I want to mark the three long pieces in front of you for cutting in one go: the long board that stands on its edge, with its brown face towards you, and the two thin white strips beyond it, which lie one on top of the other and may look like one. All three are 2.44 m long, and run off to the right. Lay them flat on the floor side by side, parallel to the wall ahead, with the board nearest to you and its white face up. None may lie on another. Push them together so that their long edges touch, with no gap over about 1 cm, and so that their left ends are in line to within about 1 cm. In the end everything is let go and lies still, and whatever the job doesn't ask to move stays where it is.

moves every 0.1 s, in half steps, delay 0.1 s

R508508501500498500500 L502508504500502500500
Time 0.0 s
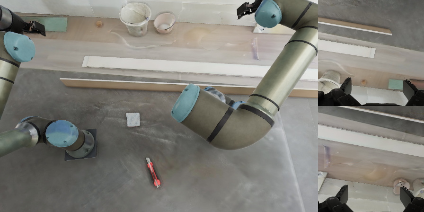C564 R590643428496588547400500491087 L357643408495587549400498491088

R516514502498496498500 L501514508500506502500
R538534502498490496500 L504534519498512504500
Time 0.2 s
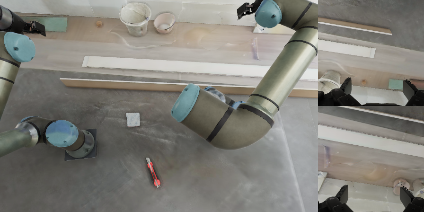C564 R591644428496588547400500490087 L357644408495587549400498492088

R554546503497486494500 L506548525497518506500
R578570504497480494500 L508570537495524508500
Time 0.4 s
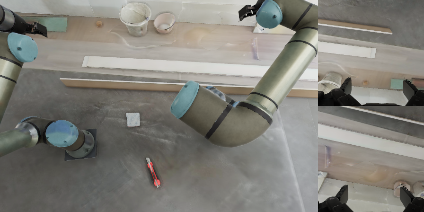C564 R595647428496588546401502487087 L358647410496587548400497497088

R590580507495476491500 L508580543495530510500
R604592506495472489500 L509592549493534511500
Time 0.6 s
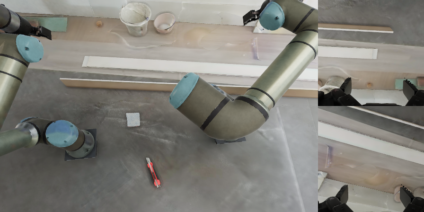C564 R602653429495589545402504480087 L359653413497588548400494505088

R608594507495472489500 L509594549493536511500
R610598507495472489500 L511596551493538511500
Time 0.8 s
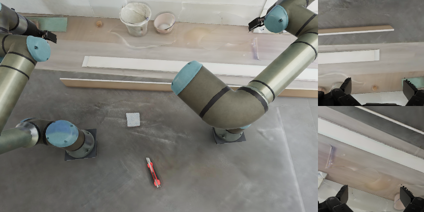C564 R611661429494590543404507472087 L359661418499589546402491516088

R608596507493470489500 L509596551493538511500
R606596506493470489500 L509598549493540513500
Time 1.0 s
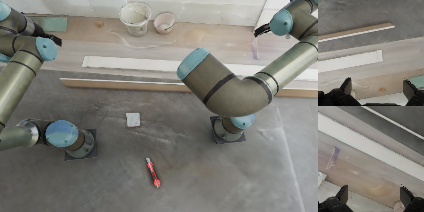C564 R621670430493591541408510463087 L360670423501590544405488528088

R608596505493470489500 L509598549493540513500
R608598505495470489500 L511596549493540513500
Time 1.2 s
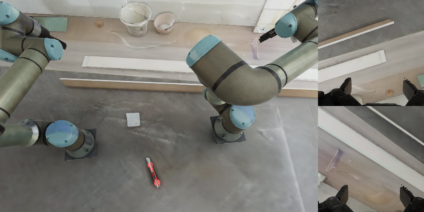C564 R631679431493592538412512454087 L361679427503591541410485540088

R610598505493468487500 L511596551493540511500
R608598505493468487500 L509596551493542513500
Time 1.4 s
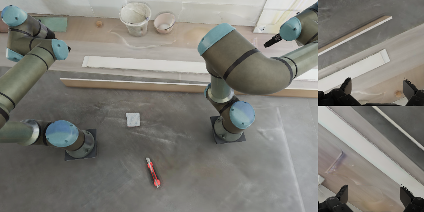C564 R641688431492593536418514445087 L362688432504592539416482552088

R608596505493470487500 L509596549493542513500
R610594505495470489500 L509596549493542513500
